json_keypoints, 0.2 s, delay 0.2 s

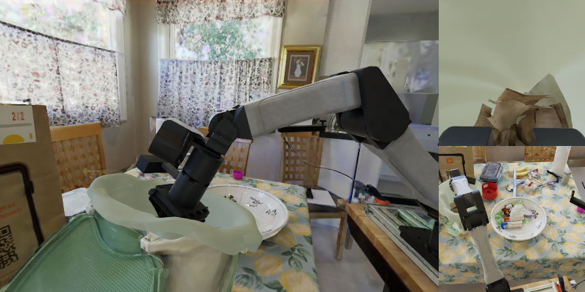R 542 131 124, 45 6 -89, -35 -91 -24, 8. Camera 423 456 405, 14 -97 -22, -99 -16 5
{"arm": {"points": [487.9, 123.7, 231.1, 546.6, 143.9, 127.5, 536.9, 118.6, 120.8]}}

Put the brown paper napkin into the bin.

{"arm": {"points": [491.9, 125.0, 220.1, 558.8, 167.2, 122.6, 532.2, 100.5, 103.7]}}
